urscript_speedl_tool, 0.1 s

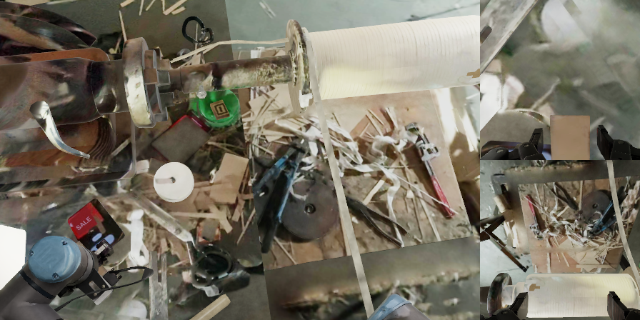R 428 711 298, -4 87 50, -100 0 -9, 88. L -332 1130 153, -8 99 7, -69 0 -72, 62. Camera 1153, 0 94 35, 100 0 0

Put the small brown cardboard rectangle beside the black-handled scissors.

speedl(in_tool([0.000, 0.000, 0.000, 0.00, 0.00, 0.00]), a=5) # right
rq_move(0) # right
speedl(in_tool([-0.001, -0.001, 0.006, 0.00, 0.00, 0.00]), a=5) # left
rq_move(74) # left
